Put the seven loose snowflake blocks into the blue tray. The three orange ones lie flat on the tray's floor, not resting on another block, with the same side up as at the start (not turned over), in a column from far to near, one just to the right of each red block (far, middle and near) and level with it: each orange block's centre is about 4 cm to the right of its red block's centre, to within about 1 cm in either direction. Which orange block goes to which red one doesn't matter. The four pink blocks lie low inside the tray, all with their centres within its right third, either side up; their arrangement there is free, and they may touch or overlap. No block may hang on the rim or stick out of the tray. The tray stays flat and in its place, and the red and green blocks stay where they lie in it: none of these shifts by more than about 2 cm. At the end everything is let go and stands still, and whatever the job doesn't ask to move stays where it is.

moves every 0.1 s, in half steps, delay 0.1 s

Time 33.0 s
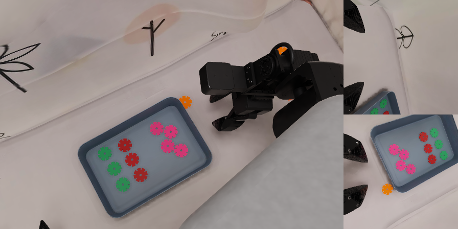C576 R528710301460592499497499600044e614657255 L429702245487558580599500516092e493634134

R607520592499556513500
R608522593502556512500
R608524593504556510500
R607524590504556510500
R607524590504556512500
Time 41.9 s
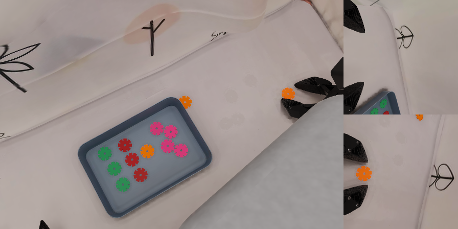C576 R572723314453576544569501573045e624645209 L429702245487558580599500516092e493634134

R502510496
R500506496501500498475
R501502498501500498475
R502502496498500499481e517492507
R504504495498500499491e520490510
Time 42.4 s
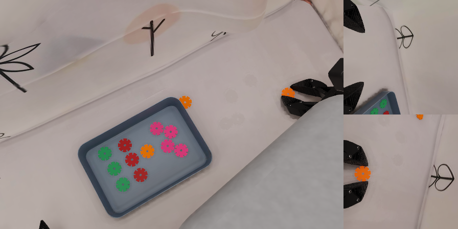C576 R571724315453576545569500573030e628643211 L429702245487558580599500516092e493634134

R503496497499500497491
R501488498498500499491
R498470499
R498454504
R496456505
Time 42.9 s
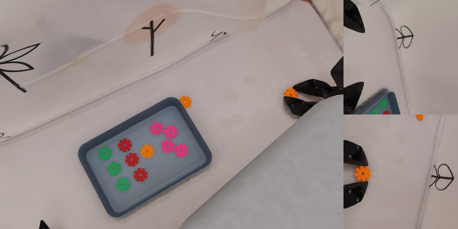C576 R572721314454577543569501573030e630642211 L429702245487558580599500516092e493634134

R496466505e520486504
R497482503e519488506
R499492502
R497496501
R497496501
